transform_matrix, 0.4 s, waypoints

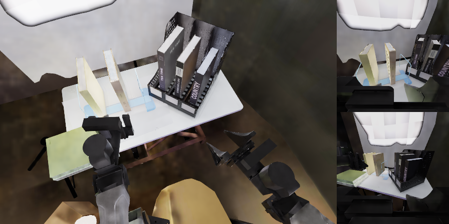R 304 40 165, 70 71 -8, 72 -70 0, 74. L 320 393 166, 96 24 -16, 24 -97 -1, 69. Camera 93 168 744, 44 8 -90, 19 -98 0
right matrix: 0.053 0.716 0.696 0.304 0.061 -0.698 0.714 0.040 0.997 0.004 -0.080 0.165; gripper: 0.074
left matrix: 0.161 0.243 0.957 0.320 0.027 -0.970 0.242 0.393 0.987 -0.013 -0.163 0.166; gripper: 0.069

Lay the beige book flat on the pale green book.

right matrix: 0.051 0.713 0.699 0.304 0.058 -0.701 0.711 0.041 0.997 0.005 -0.077 0.166
left matrix: 0.152 0.443 0.884 0.304 0.068 -0.897 0.438 0.477 0.986 -0.006 -0.166 0.134; gripper: 0.070
